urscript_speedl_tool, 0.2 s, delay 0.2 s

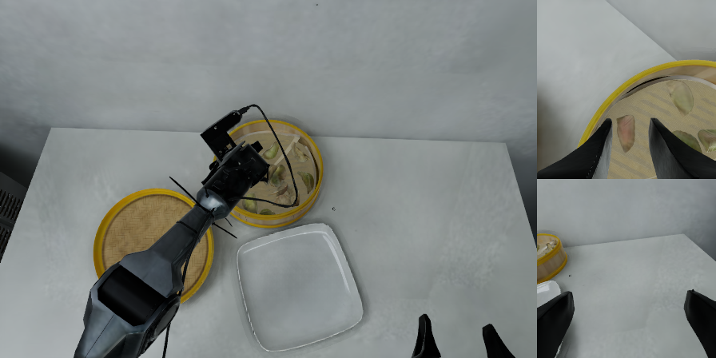R 306 616 23, 11 26 96, 99 8 -13, 102. L -97 689 365, -26 85 45, 78 -9 62, 31. Camera 777, 0 90 43, 100 1 0

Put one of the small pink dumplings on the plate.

speedl(in_tool([0.000, 0.000, 0.000, 0.00, 0.00, 0.00]), a=5) # right
rq_move(0) # right
speedl(in_tool([-0.024, -0.006, 0.044, 0.06, -0.03, 0.03]), a=5) # left
rq_move(181) # left
